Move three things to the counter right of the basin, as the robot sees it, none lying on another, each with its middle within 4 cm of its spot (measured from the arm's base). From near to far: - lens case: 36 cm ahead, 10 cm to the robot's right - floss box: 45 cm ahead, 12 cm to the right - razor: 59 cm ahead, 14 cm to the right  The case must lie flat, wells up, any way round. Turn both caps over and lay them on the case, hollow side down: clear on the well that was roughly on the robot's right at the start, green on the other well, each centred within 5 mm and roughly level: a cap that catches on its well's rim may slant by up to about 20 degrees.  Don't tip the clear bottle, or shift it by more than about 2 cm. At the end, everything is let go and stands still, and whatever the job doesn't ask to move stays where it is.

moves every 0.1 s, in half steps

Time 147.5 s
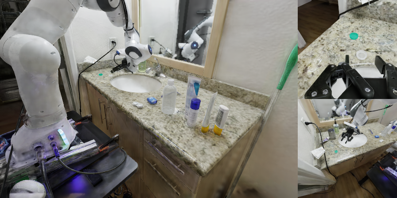C526 R431584529420551532538502592059e446476421

R466498537509498515500
R468496531509498515500
R468494527510498514500
R470496524510500514500
R470496521508500513500
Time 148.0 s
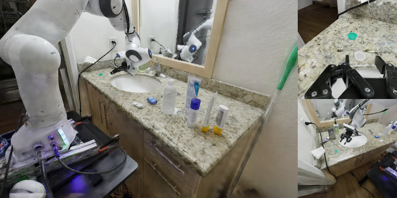C526 R430587531419549532537501593059e448480423

R471496519508500513500
R472490517507500512500
R475484517507500512500
R476480518507500512500
R477478516507500512500
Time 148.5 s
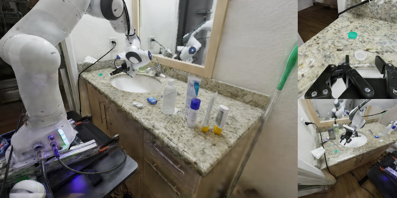C526 R429589532418547532537501593059e448482424

R477478516506500509500
R478478515506500509500
R477478513506500509500
R477478513506500509500
R477480513506500509500
R477480513505500510500
R477480513505500510500
R477480513505500510500
R477480513506502509500
R477480513506502509500
R481482511504500508500
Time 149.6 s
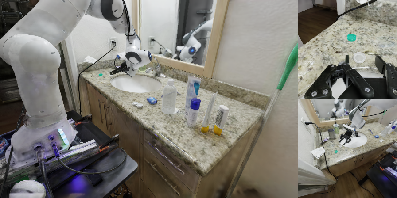C526 R428588533417545533537501593059e448483424

R483486508503500507500
R484486506504500505500
R486488507504500505500
R486488507504500505500
R486488507504500505500
R486488507504500505500
R486488507504500505500
R488490507
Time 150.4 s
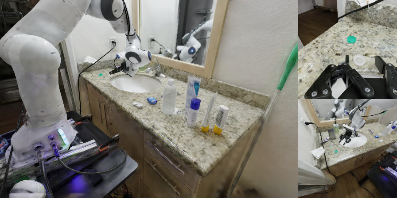C526 R427587533416544533537500593059e448483424

R491494503
R494496501
R497498501
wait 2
R492508502
R488516504
R484522506
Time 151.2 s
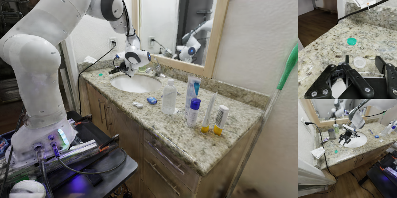C526 R425587534416542533536500593059e448483425

R484524506
R487524508
R491522511
R495518511
R497518512
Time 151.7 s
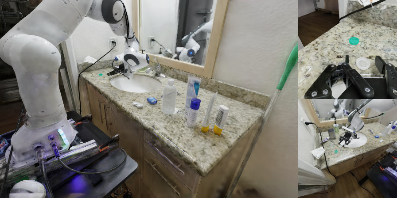C526 R422590534415541532535500593059e448485426

R497518512
R500516512
R501512510
R502510508
R503508509
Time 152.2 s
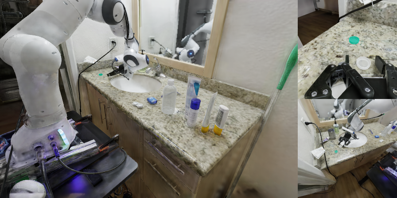C526 R422592534415541532535500594059e448486427

R503508509
R503508509
R502508508
R503508507
R501506506
R501504506
R501504506
R502504504
R502504504
R502504504
R502504504
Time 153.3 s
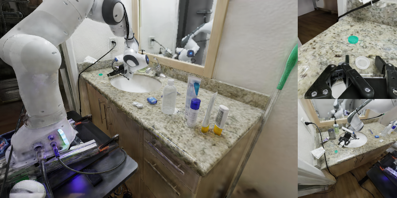C526 R422592535415542533536500593059e448486427

R502504504
R501504503
hold
hold
hold
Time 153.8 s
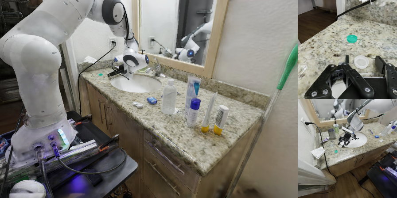C526 R422593535416543533537500593059e448486427

hold
hold
hold
R500498500499500502460
R500498500499500502460
R500498500499500502460
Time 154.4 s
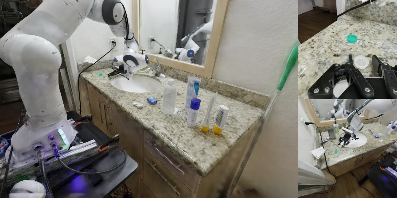C526 R422593535416543533537500593042e448486427

R500498500499500502460
R500498500499500502463
R500498500499500502470
R501498498499500502470
R501498498499500502470
R501498498
R501498498
R501498498
R501498498
R501488498
R501476498
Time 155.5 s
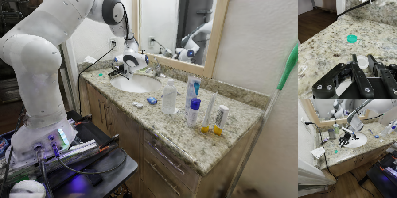C526 R422593535416543533537500593030e448486427

R499462497
R499450497
R498454496
R499464494
R497476491
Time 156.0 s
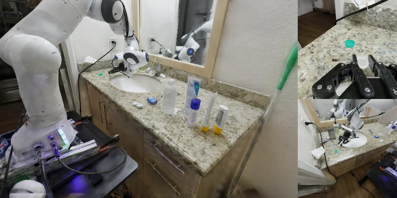C526 R423588537416542534537500593030e447485426

R496484488
R497488486
R497488486
R497488486
R497488486
R498490489
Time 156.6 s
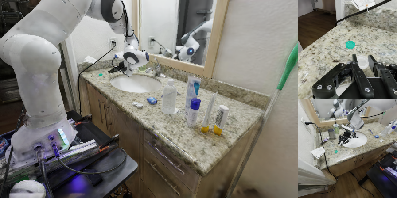C526 R423587536416542534537500593030e447484426

R497494491
R497496493
R497500493
R499500494
R499500494
R498500496
R498500496
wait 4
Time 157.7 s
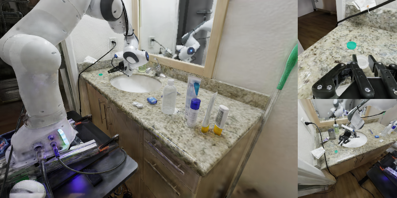C526 R422586535415542533537501593030e447483425

hold
hold
hold
hold
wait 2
R508486491493502488490
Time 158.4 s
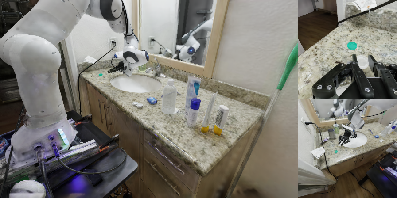C526 R422586535416542533537501593030e446481424

R516470482487504480490
R533468457479504467490
R546472434472504458490
R555484416470504451490
R559492407470504451490
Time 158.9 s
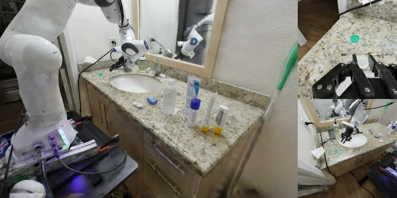C526 R429581528426560529540505591030e441471419

R560500405470504451490
R560502405469504453490
R559504407469504453490
R559504410469504453490
R560504412471504453490
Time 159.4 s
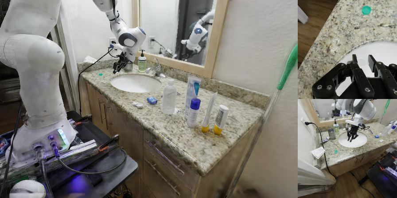C526 R439582513443580518544511589030e433460412

R559502414471504453490
R559500414471504453490
R559498417471504453490
R561498418473504454490
R563498422473504454490
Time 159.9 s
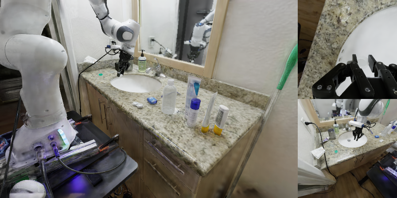C526 R450582496468595502550515585030e427453405

R567498424475504455490
R569498428475504455490
R572496435475504455490
R576496439475502455490
R578494443473502454490
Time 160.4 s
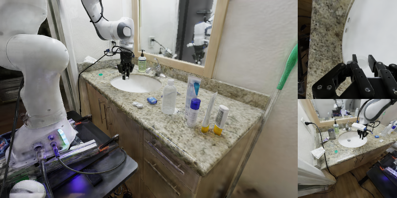C526 R463583481494599486558515580030e423450401

R582494444472502455490
R586492446471502457490
R588492450471502457490
R593492456469502456490
R595496462470502454490
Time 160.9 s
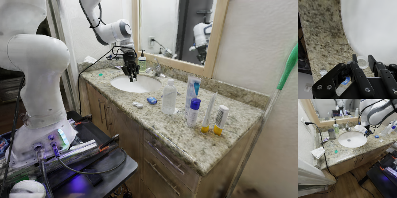C526 R478581468521592467564512576030e422451402

R599498469469502453490
R605498478469502453490
R610498486467502452490
R612498490467502452490
R614500494467502452490
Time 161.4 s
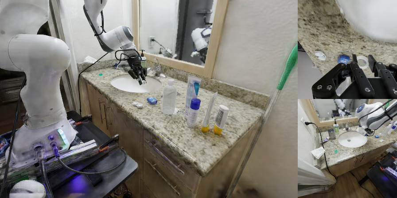C526 R494581458541577451570508571030e423455408

R614502494467502452490
R614506494465500451490
R609508497467500452490
R585508508475498462490
R571514516479498467490
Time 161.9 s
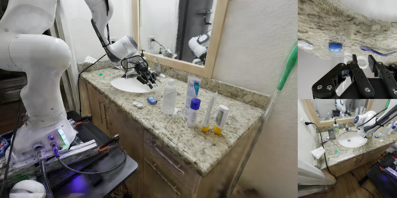C526 R510584451554556438574503567030e424464420

R561516521481496471490
R556516520481496474490
R548514522484494477490
R538514525488494482490
R529512529490494486490
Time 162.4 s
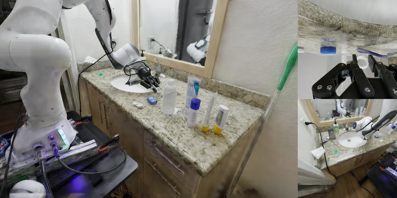C526 R515588449558547434575501566030e425472427

R525510531492494490490
R522510531494494491490
R519504529494494491490
R519508526496494492490
R519510526494494494490
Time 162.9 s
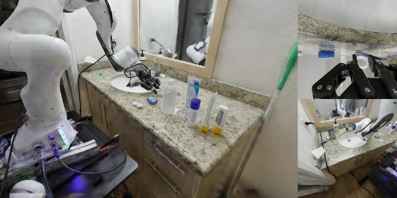C526 R516591449559545433575500566030e425474429

R517510528494494494490
R517506528494494494490
R517504528496494495490
R517502528496494495490
R516500527496494495490
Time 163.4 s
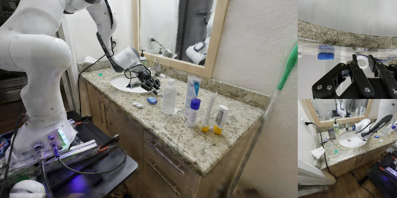C526 R516592450559544433575501566030e425475430

R516500527496494495490
R516500527496494495490
R516500527496494495490
R516500527496494495490
R515500524496494495490
R511498517496494495490
R506498509
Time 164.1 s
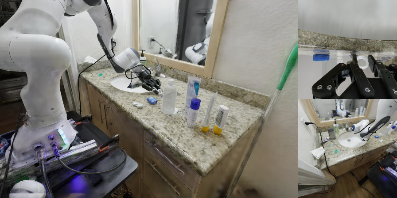C526 R518593453561543434573500568030e425477431

R503494502
R504492501
R503492499
R503492499
R503492499
R502494501
R502494501
R500494500
R501494498
R501496498
R501496498
R501496498
R500496500
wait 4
R500498500500500500530
